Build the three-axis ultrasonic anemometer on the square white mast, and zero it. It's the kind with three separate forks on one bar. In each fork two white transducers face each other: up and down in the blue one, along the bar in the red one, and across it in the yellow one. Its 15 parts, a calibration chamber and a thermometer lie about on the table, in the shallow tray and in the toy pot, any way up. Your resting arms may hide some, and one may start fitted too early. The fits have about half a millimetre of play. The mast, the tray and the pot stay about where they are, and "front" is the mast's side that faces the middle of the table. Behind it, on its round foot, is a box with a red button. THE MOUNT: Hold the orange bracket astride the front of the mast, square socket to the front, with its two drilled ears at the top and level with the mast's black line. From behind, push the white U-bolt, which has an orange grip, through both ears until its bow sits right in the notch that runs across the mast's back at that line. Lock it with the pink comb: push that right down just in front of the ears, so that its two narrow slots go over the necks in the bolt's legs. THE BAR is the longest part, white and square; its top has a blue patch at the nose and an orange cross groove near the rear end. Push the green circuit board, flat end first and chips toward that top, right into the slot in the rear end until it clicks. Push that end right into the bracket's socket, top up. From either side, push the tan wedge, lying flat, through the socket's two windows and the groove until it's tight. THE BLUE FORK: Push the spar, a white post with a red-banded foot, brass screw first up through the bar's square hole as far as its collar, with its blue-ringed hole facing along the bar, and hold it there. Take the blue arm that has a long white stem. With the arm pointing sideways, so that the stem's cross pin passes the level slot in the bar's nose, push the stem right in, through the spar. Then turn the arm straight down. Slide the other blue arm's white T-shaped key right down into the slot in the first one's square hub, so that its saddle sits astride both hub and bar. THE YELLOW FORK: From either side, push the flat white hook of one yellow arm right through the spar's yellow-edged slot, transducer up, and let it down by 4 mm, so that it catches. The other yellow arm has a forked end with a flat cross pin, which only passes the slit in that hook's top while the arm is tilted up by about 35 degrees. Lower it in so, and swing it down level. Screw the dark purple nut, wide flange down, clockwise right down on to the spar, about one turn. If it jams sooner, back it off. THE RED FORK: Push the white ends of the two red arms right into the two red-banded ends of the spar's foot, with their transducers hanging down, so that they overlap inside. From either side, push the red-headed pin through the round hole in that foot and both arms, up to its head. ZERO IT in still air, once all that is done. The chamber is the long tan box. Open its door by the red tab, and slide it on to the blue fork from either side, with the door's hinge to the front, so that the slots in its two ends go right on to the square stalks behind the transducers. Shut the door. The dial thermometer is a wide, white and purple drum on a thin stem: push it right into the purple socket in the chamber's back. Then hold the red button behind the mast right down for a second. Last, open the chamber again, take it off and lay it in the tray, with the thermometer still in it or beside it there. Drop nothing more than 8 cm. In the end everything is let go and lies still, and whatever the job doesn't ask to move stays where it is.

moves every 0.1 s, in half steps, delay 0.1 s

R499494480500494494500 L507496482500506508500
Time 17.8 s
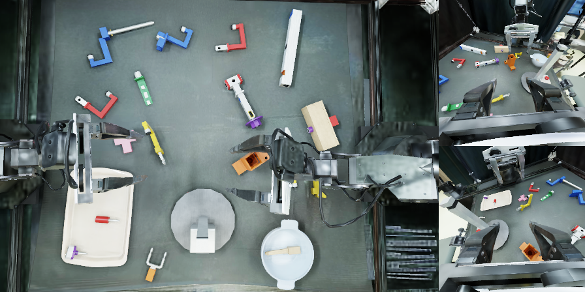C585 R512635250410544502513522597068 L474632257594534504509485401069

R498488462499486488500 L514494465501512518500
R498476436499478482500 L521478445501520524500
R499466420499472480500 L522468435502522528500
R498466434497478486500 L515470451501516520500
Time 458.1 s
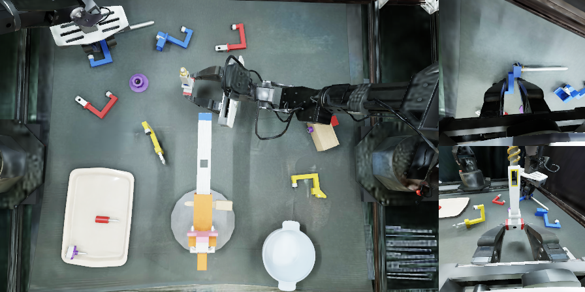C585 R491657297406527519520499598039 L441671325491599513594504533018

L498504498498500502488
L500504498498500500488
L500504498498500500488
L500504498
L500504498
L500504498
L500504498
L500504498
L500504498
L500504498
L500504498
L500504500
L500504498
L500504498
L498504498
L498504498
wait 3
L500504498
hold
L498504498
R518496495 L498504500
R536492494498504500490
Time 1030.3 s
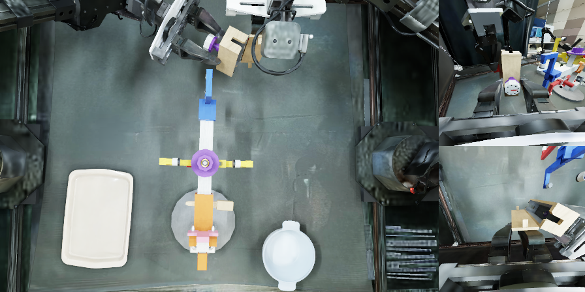C585 R528628311499598479400500505007 L512628306588499453453496412037

R505500486500544498494
R503498486500544498494
R501500486500544498494
R501500484500544498494
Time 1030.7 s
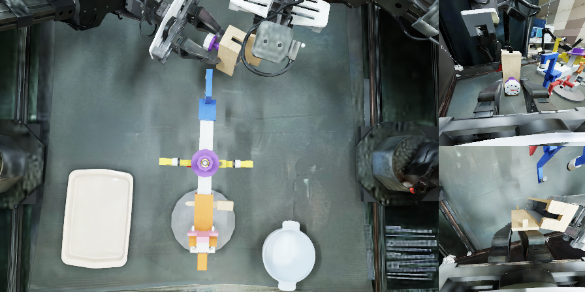C585 R529628310495598480405501530007 L512628306588499453453496412037

R499500482500544498494
R497500482500544498494
R497500482502544498494
R495500482502542498494
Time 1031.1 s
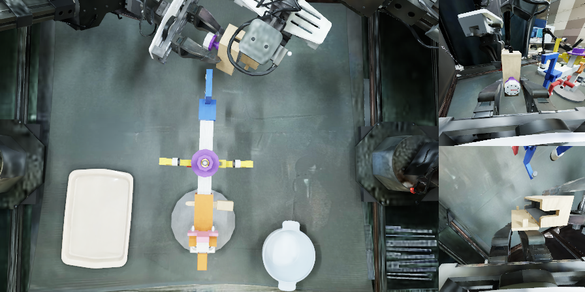C585 R529628307490598482417502556007 L512628306589499454454496411037

R493498482502542500494
R493500482502542498494
R491500484502542498494
R491500484502542498494
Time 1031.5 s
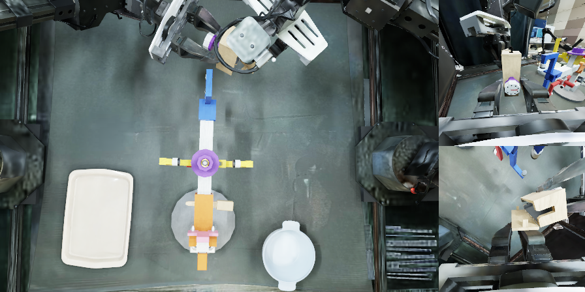C585 R529628305486598485436503577007 L512628306589499454454496412037

R489502487502542498494
R489502487502542498494
R487500489502544498494
R487500489504542498494
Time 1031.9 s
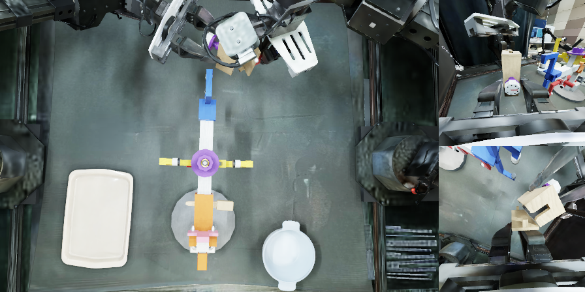C585 R528628302483598489460503592007 L512628306589499454454496412037

R485500491504542498494
R485500491504542500494
R484500493504542500494
R484498493504542498494
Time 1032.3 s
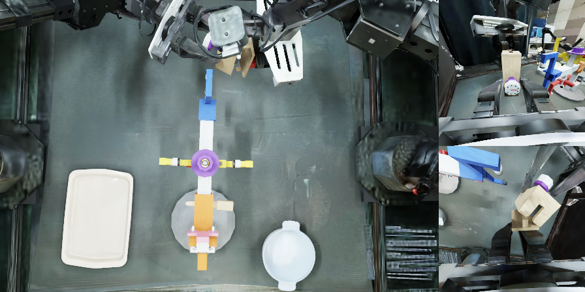C585 R526628300482598494488504599007 L511628306589499453453497412037

R484498495504542498494 L502496498
R484498497504542498494
R484498499504542498494
R482496501504542498494
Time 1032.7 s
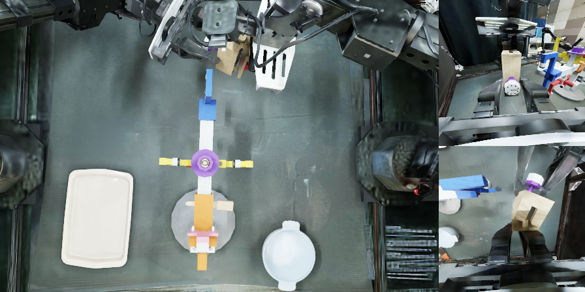C585 R524628299482598499516504599007 L512629306588499453453497412037

R480498503504542498494
R480498507506544498494
R481500509506544498494
R481500509504544498494
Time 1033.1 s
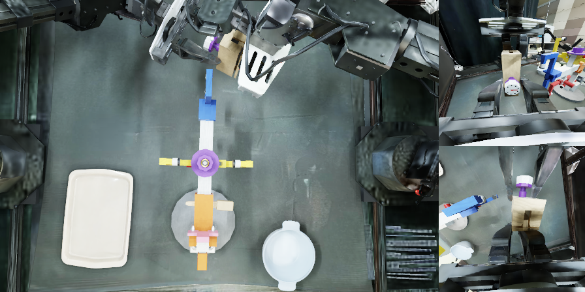C585 R522628298484599504542504590007 L512628306588499453453497412037

R484500509506526498494
R489498511506512500493
R491498511504504500493
R491498511
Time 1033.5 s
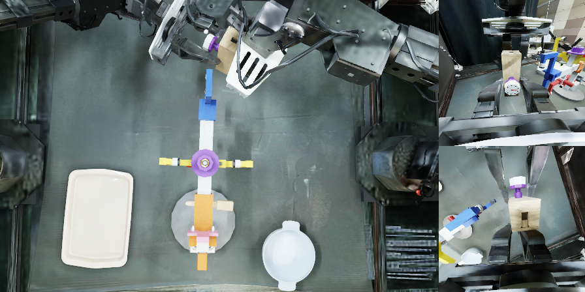C585 R521628298486599507555502584007 L512629306588499453453496412037

R491498511
R491498511
R491498511
R491498511
R491500511
R491498511
R491498511
R491498511
R491498511
R490498509
R490498509
R490500509
R490498509
R494498504
R498500500500500500493
R500500498
R500500500500500500521
R498498500500500500521
R498498500500500500516
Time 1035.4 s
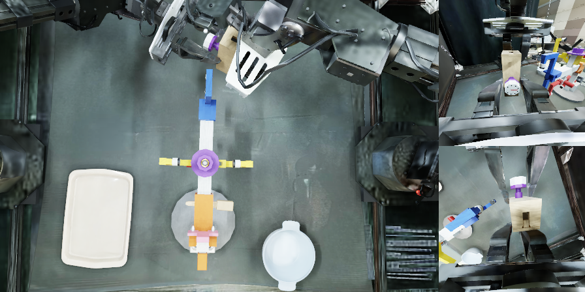C585 R521628297486599506555502584018 L512628306589498454454496411037

R502500504 L498504496
R502500508 L498504496
R502500508 L498504496
R502500508 L498504496
R502500508 L498504496
R502498508 L498506496
R502500508 L496506498
R502500508 L498504496
R502500508 L498506496
R503500510 L498504496
R502500508 L498506496
R502500508 L498504496
R502500508 L498506496
R502500508 L496504496
R502500508 L498504498
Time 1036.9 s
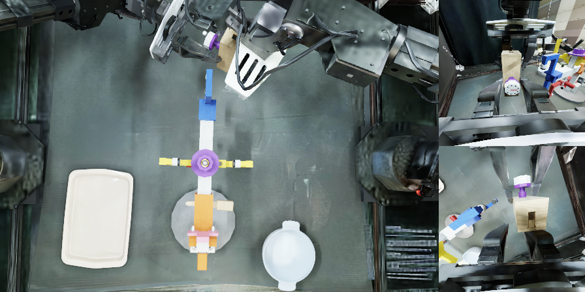C585 R520628297486599505554503584027 L512628307589498454454496411037

R502500508 L498502498
R502500508
R502500508
R503500510 L498504498
R502500508 L498504498
R502500508
R503500510
R502500508
R502500508
R502500508
R504484508
R506468508
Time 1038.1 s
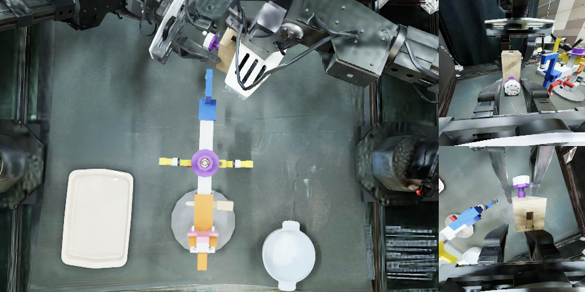C585 R520628297486599505554503584027 L512628306588499453453496412037

R512450507
R518436507
R531434508 L486500501
R541438514 L472502502
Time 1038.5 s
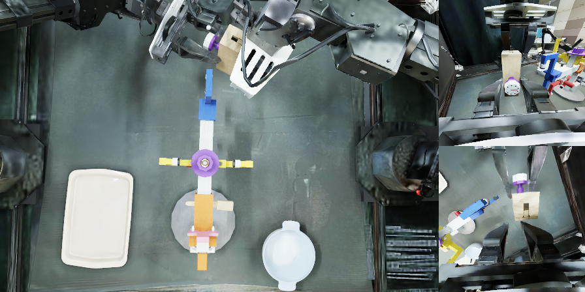C585 R523621295487599505554503584027 L512628306588499453453496412037

R547444517 L452504503
R549446521 L440502504
R545454519 L426502498
R543460520 L418502497500502502490
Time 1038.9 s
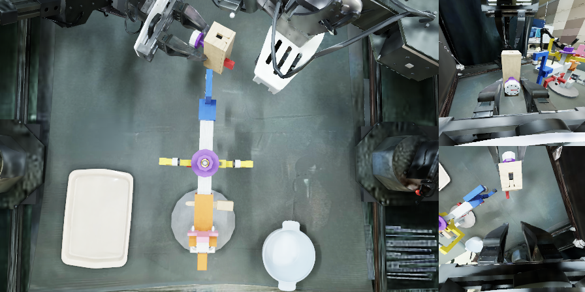C585 R529612295486599505554503584027 L504628307588499453453497412037

R529474518 L438504496
R519486517 L437504492505508510490
R511494515 L429504484511514515490
R507496516 L439504486509514514490
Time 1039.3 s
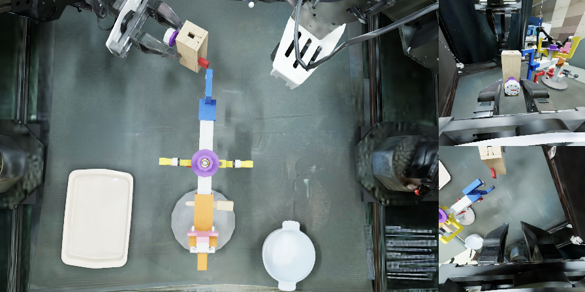C585 R533609296486599505554503584027 L492627307587502451451499413037

R507496516 L435506484511516517490
R507496516 L428508472513520521490
R507498516 L445506477511516517490
R507498516 L446508473513518519490
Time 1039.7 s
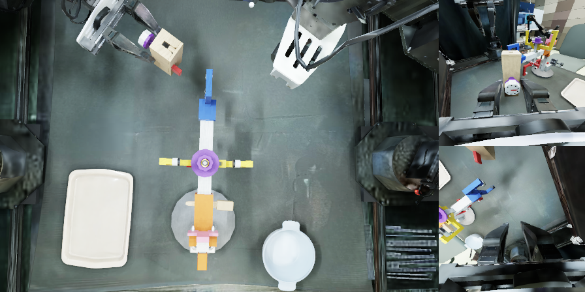C585 R533609296486599505554503584027 L481626305581515443442502418037

R505498512 L444510463515522523490
R505496510 L441510453519526525490
R503498510 L445514451520526527490
R505496510 L453514447520526527490
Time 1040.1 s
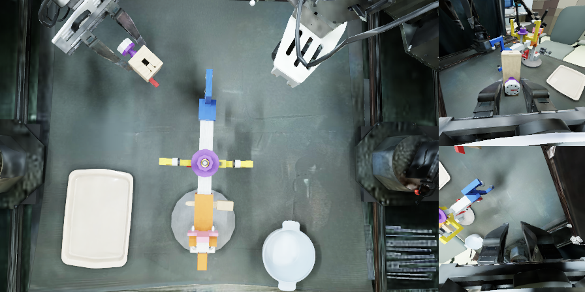C585 R533609296486599505554503584027 L471626300570532436432504427037

R505498510 L460516440520528529490
R505498510 L468516434522530529490
R503498510 L470518434522530529490
R503498510 L474518431522528529490
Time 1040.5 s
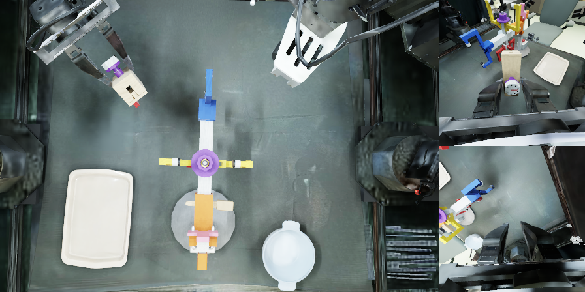C585 R533609296486599505554503584027 L464627291553551433420503440037

R505498512 L476520435522528527490
R505500510 L478520433520528527490
R505498510 L480522435522528529490
R503498510 L480522433522528529490
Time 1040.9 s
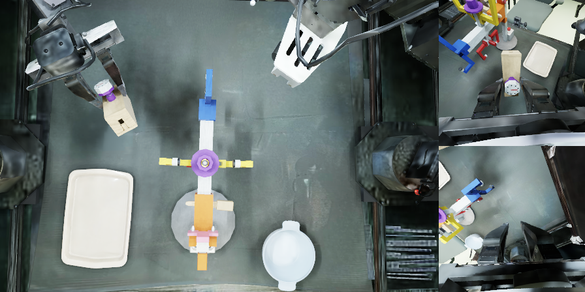C585 R534609296486599505554503584027 L460628281533568434411499454037

R505498510 L480522433522528529490
R503498510 L478522437522528529490
R503498510 L478524439522528529490
R505498510 L476524439524528529490
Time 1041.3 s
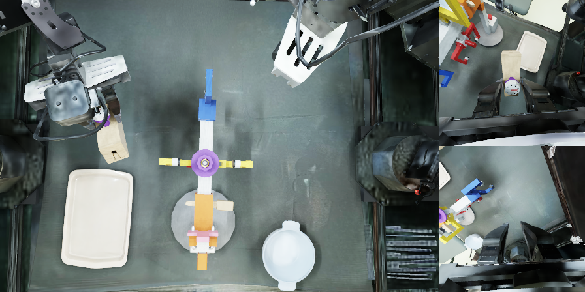C585 R534609296486599505554503584027 L456630270511580442406490468037

R503498510 L476522439524528529490
R505498510 L476522439524530529490
R505498512 L475524441524530527490
R505498510 L475524441524530527490
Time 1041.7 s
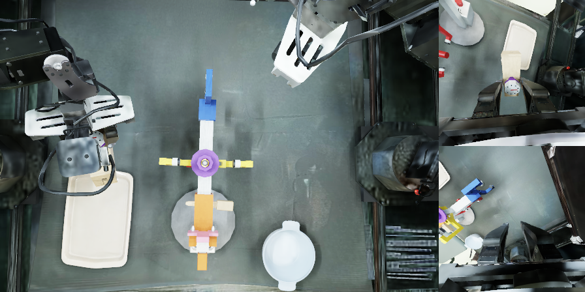C585 R534609296486599505554503584027 L452633260489588454404478482037

R505498510 L475524441526528527490
R505498510 L472526438526530527490
R503498510 L472530436526530529490
R502498506 L468536432524528529490
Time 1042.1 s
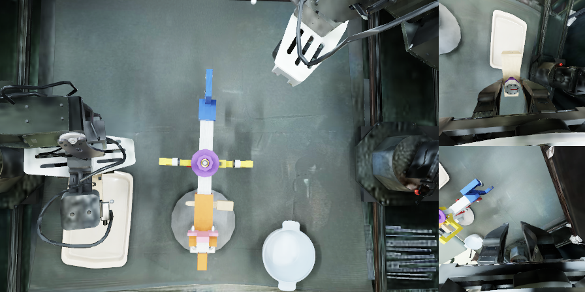C585 R534609297486599506554503584027 L447634249470591471406467493037

R500498506 L468538430524528529490
R500498504 L477532447517520521490
R500498506 L475534449517518519490
L475538443517518519490
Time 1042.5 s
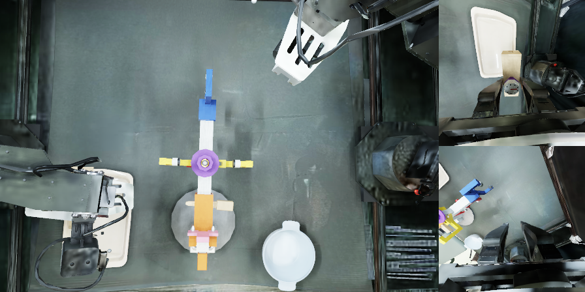C585 R534608297486599506555503584027 L441638239456589487410456502037

R500498504 L475538441517518519490
R500500504 L472546440515516517490
R500498504 L477550445513512515490
R500498504 L482544461509510512490
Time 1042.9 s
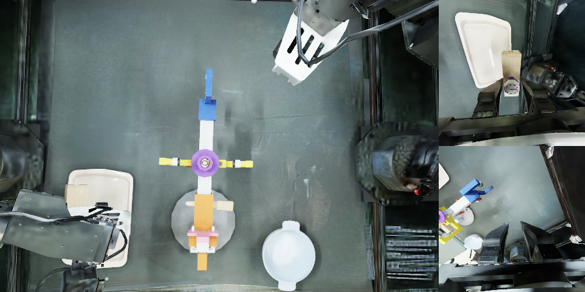C585 R534608297486599506555503584027 L437643229448586499414449505037

R500498504 L484546471504506508490
R500498504 L487550481502502506490
R500498504 L487546487504502506490
L488544493504502506490
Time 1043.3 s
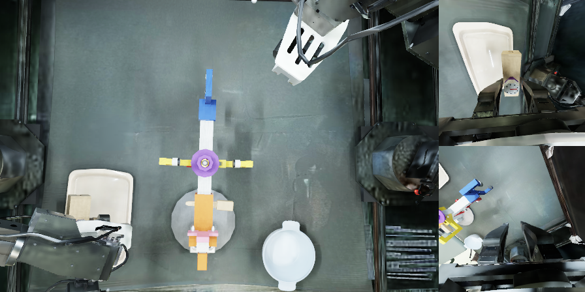C585 R534608297486599506555503584027 L436648224447585501415447506037

R498498504 L488542497504502508490
L488540501504502508490
L490536501504502506490
L490534501502502506490
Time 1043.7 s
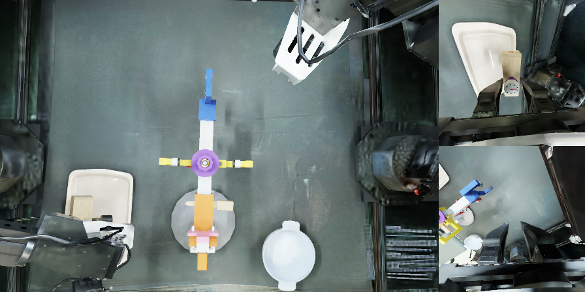C585 R534608297486599506555502584027 L436652224447585501415447506037

L488534503502502506490
L488534505502502508490
L488532505502502508490
L488526503504502508490
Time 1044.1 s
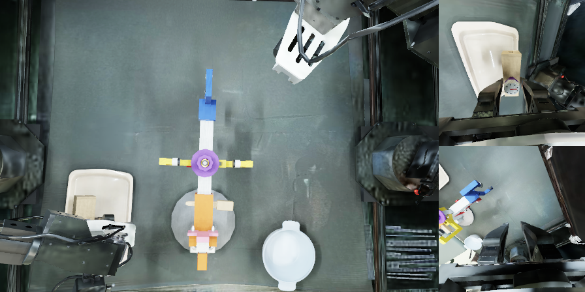C585 R534608297486599506555502584027 L436655224447585501415447506037

L490520503504502506490
L490518505504502506490
L490518505502502506490
L490518505502502506490
L490516503502502506490
L488516503504502506490
L488516503504502506490
L488518505504502508490
L490516503502502506490
L490516503502502506490
L490516503502502506490
L490516503502502506490
L490516503502502506490
L488520503502502506490
L488526503502502506490
L488530503504502506490
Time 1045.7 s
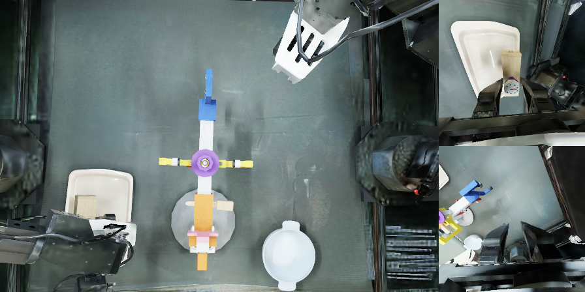C585 R534608298486599506555502584027 L436657224447585501415447506037

L488530503504502506490
L486530503502502506490
L486530503502502508490
L486528505504502508490
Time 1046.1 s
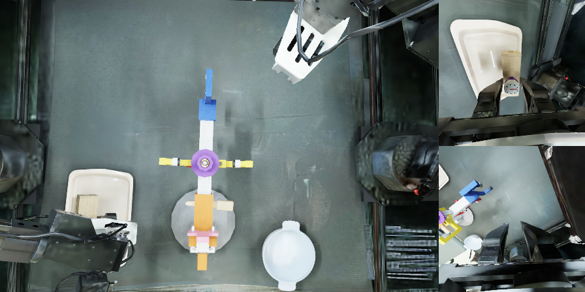C585 R534608298486599506555502584027 L436659224448585501415448506037

L486526503504502506490
L486522503502502506490
L486520503502502506490
L488518505502502506490
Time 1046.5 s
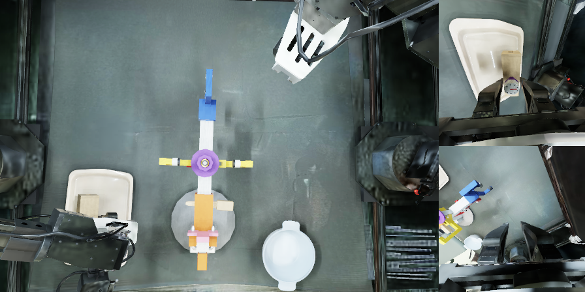C585 R534608298486599506555502584027 L436660224448585501415448506037

L486518505504504508490
L488516505504504508490
L488516505502502506490
L488516503502502506490
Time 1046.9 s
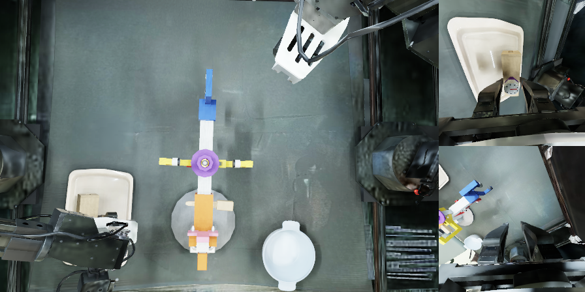C585 R534608298486599506555502584027 L436661224447585502415447506037

L488514503502502506490
L488514503502502506490
L488514503502502506490
L486514503502502506490
L488514505504502506490
L488514503502504506490
L488514503502502506490
L490514505502502506490
L488514505502502506490
L488518503504504506490
L488520503502502506490
L488522503502502506490
L486522503502502506490
L486524503502502508490
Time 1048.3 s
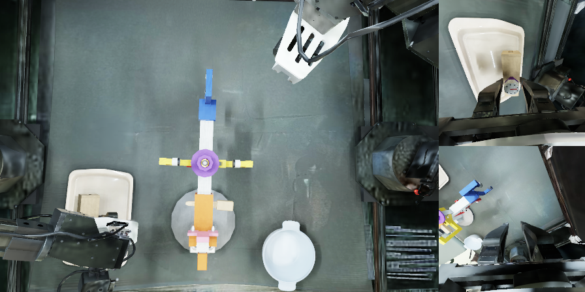C585 R534608298486599506555502584027 L436661224448585501415448506037

L486524505504504508490
L488520503502504506490
L486520505504502508490
L488520505504502506490
L486520505504504506490
L486518505504502506490
L488518505504502506490
L488518503502502506490
L486520505504502508490
L486518505504502506490
L486518505504502506490
L486520505504502508490
L488518505502502506490
L488518505504502506490
L486520505504504506490
L486520505504504506518
L488520505504502506518
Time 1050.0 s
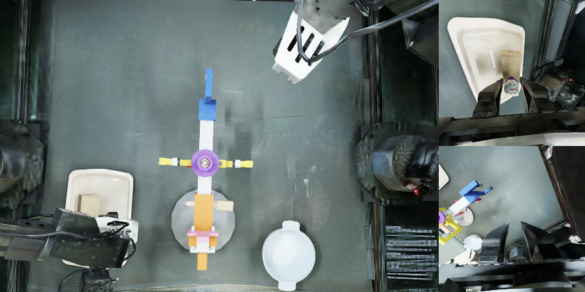C585 R534608298486599506555502584027 L436662224447585501415447506038

L488518505502502506515
L488518503502502506500
L486516503504502506500
L486516505504504508500
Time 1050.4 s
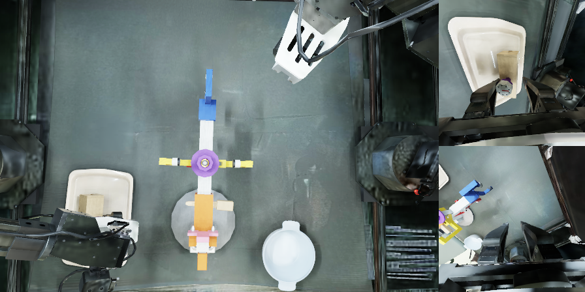C585 R534608298486599506555502584027 L436662224448585501415448506053

L486516505502502508500
L486516503502502506500
L488516503502502506500
L488516503502502506500
L488514505504502506500
L488514503502502506500
L488514503502502506500
L488514503502502506500
L488514503502502506500
L488514503502502506500
L488514503502502506500
L488514505504502506500
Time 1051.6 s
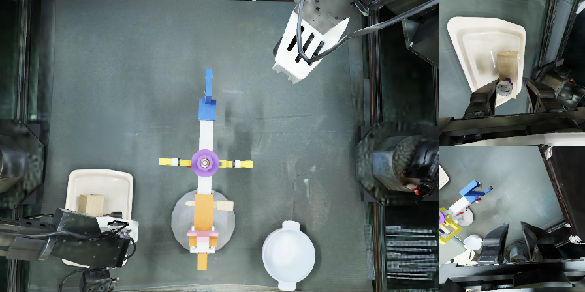C585 R534608298486599506555502584027 L436663224447585501415447506053

L490512503502502506500
L492508502
L492508500
L494506500
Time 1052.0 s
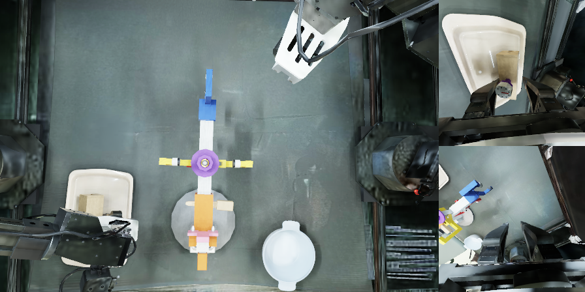C585 R534608298486599506555502584027 L435664224446584502416446506053

L494506500
L494504502
L494506502
L494506502
L494506502
L494506502
L494506502
L496504500
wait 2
L500498500
L504494500
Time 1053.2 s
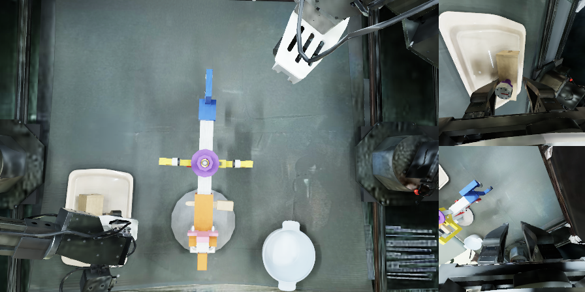C585 R534608298486599506555502584027 L434664224445583502417445505053

L508488500
L514484497
L520480497
L522476497
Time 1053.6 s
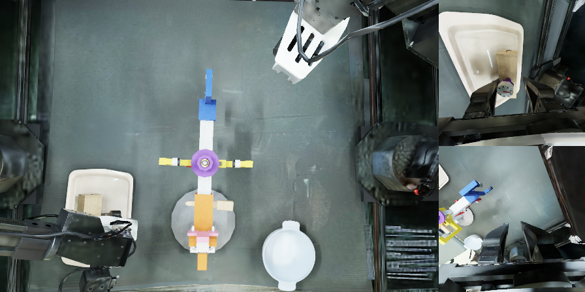C585 R534608298486599506555502584027 L434662224444583503418444506053

L524472499
L528468498
L530464498
L532460498
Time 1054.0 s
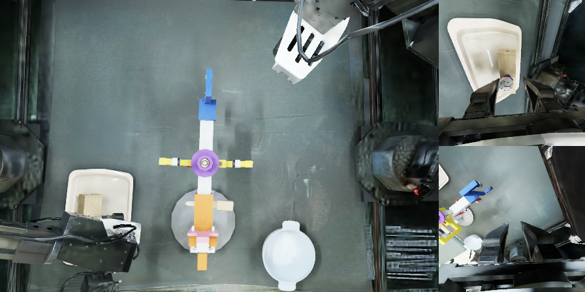C585 R534608298486599506555502584027 L437659224443582504418443507053

L524448499
L514440499
L508426500500498494500
L504416500500498494500
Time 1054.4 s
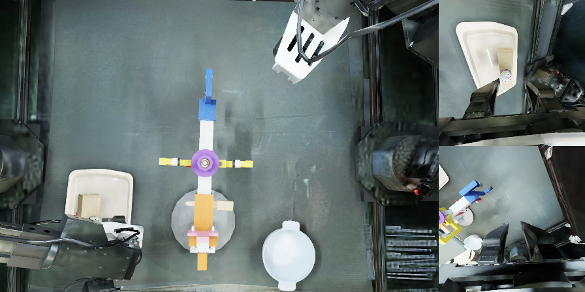C585 R534608298486599506555502584027 L439651224443582504419442507053

L504412500500498494500
L504414498500498494500
L504424498498498494500
L502434498498498494500
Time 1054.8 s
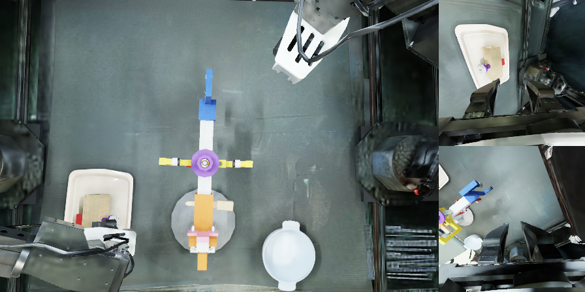C585 R534608298486599506555502584027 L439639224443582504418443506053

L504456496498500494500
L506474496
L506486496498498494500
L506488496500498494500
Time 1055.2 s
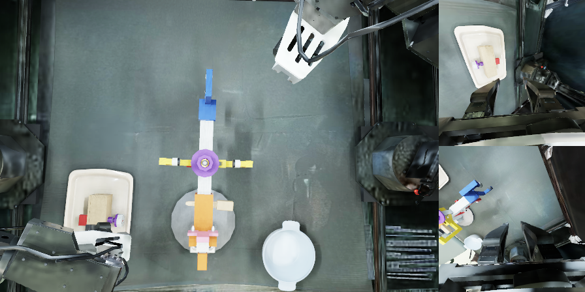C585 R534608298486599506555502584027 L438633224443582504418443507053

L506488496500498494500
L506488496
L506488496498500494500
L506488496498500494500
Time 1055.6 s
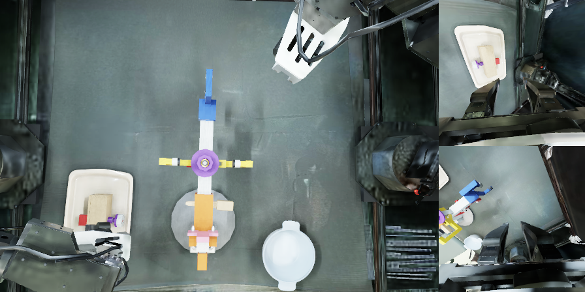C585 R534608298486599506555502584027 L438633224443582504418443506053

L506488496
L506488496
L506488496498500494500
L506488496
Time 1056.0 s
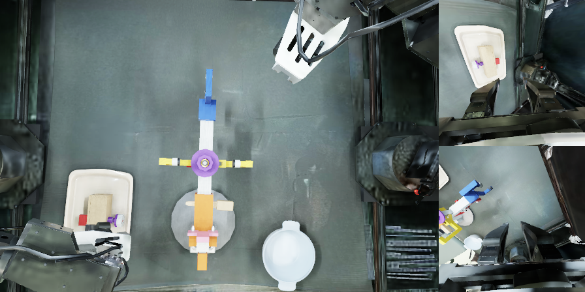C585 R534608298486599506555502584027 L438633224443582504418443506053

L506488496
L506488496
L506490496498500494500
L506488496
